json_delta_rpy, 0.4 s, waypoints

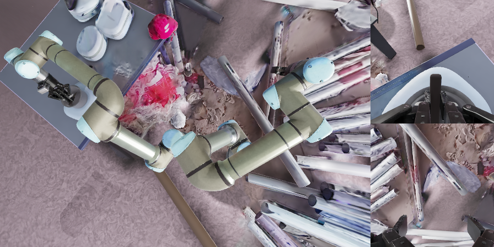R 371 -282 888, 48 -3 -88, 4 100 -2, 88. L 96 835 770, -31 -29 -91, -58 81 -6, 16. Camera -109 6 1667, 20 15 -97, 20 -97 -11

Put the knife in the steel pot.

{"left": {"position": {"x": -0.5, "y": 11.3, "z": -19.4}, "rotation": {"roll": -2.2, "pitch": 3.1, "yaw": -0.5}, "grip": 0.00}}
